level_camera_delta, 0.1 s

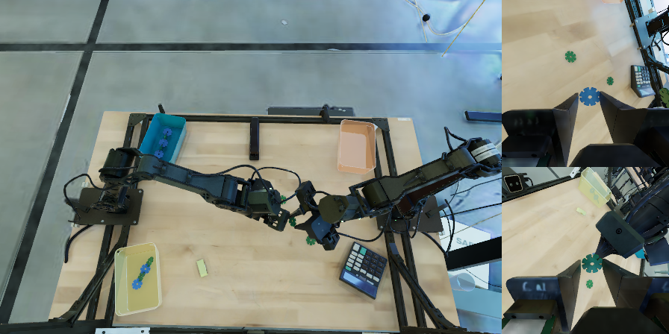R 127 845 225, -71 70 2, -48 -50 72, 32. L 57 907 258, 50 87 6, 77 -41 -49, 31. Camera 1027, 0 91 42, 100 0 0

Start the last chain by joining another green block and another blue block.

R500499498500500500495 L504490489501503497494
